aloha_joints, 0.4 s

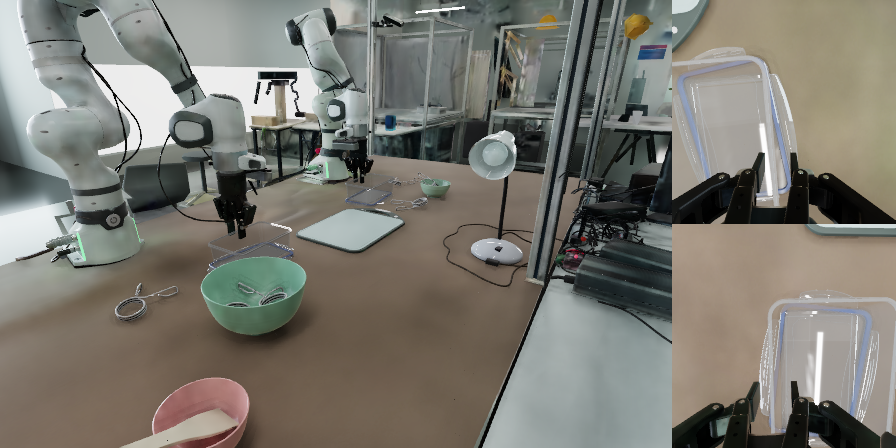R joints 24 -7 12 -164 4 156 -60, 288 -324 70, -1 0 -100, 100 5 -1, 37. L joints 2 -22 -52 -175 -42 157 87, 243 362 66, 4 0 -100, -99 9 -4, 29. Camera 1078 -961 465, -55 76 -36, 81 58 -1
[0.032, -0.388, -0.914, -3.052, -0.729, 2.739, 1.516, 0.34, 0.416, -0.127, 0.211, -2.865, 0.063, 2.728, -1.043, 0.41]

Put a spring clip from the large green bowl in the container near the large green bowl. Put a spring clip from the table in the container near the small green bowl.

[-0.027, -0.606, -0.849, -3.026, -0.731, 2.512, 1.514, 0.34, 0.386, -0.260, 0.121, -2.794, 0.057, 2.529, -1.198, 0.41]
